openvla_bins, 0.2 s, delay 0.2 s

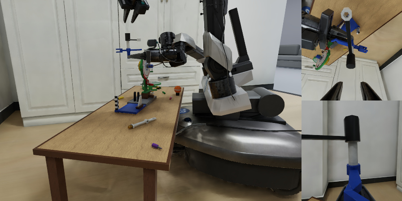R -88 -190 833, -99 6 -12, -13 -29 95, 13. L -86 -320 764, -35 49 80, -85 19 -49, 28. Camera 600, 0 -97 -25

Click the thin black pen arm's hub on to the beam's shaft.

128 129 128 129 127 128 0 127 135 133 129 126 129 80
